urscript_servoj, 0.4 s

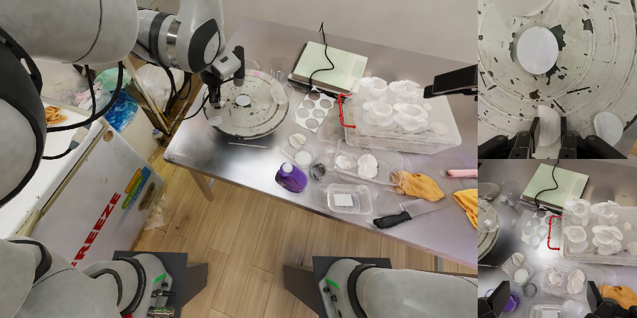R joints -6 -63 -6 -158 1 124 -9, 350 -365 398, 49 1 -87, -3 -100 -4, 89. L joints -29 15 10 -120 -3 135 69, 546 103 135, 0 0 -100, -100 -4 0, 28. Camera 74 9 701, 42 2 -91, 3 -100 -1
servoj([-0.1122, -1.1034, -0.1117, -2.7662, 0.0136, 2.1590, -0.1523]) # right
rq_move(1) # right
servoj([-0.5143, 0.2587, 0.1711, -2.0896, -0.0485, 2.3506, 1.2024]) # left
rq_move(176) # left

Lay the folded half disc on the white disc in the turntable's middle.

servoj([-0.5412, 0.2706, 0.1450, -1.9895, -0.0349, 2.2535, 1.0918]) # left
rq_move(255) # left
